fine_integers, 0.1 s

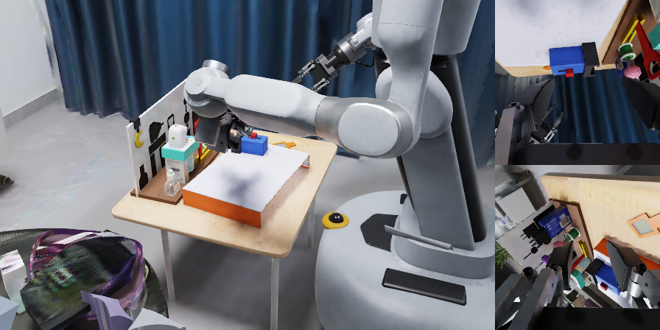R 346 -286 139, 69 38 -62, -72 25 -65, 36. L 401 49 164, 16 -72 -68, 99 10 12, 72. Camera -54 1102 756, 32 -80 -51, -93 -36 -1
34608,-28578,13921,-15091,16674,-2538,3650,40118,4945,16439,16550,17323,-5855,7234

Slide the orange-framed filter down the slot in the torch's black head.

34176,-27807,12969,-14457,17772,-1978,3754,39801,8471,17338,16489,17352,-5165,7310
